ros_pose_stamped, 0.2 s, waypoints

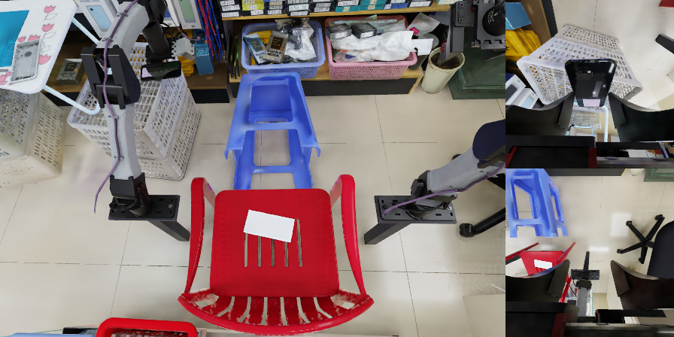R 273 -438 758, 48 1 -88, 0 -100 -1, 87. L 465 393 546, 6 0 -100, -99 -10 -6, 71. Camera -255 0 1281, 42 8 -90, 3 -100 -7
right_pose: {position: {x: 0.2728, y: -0.4378, z: 0.7581}, orientation: {x: -0.969, y: 0.000, z: -0.249, w: 0.006}}
right_gripper: {position: 0.0870}
left_pose: {position: {x: 0.4654, y: 0.3928, z: 0.5456}, orientation: {x: -0.741, y: 0.671, z: -0.021, w: 0.021}}
left_gripper: {position: 0.0711}

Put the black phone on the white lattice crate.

left_pose: {position: {x: 0.4802, y: 0.4774, z: 0.5277}, orientation: {x: -0.677, y: 0.736, z: 0.003, w: 0.008}}
left_gripper: {position: 0.0308}
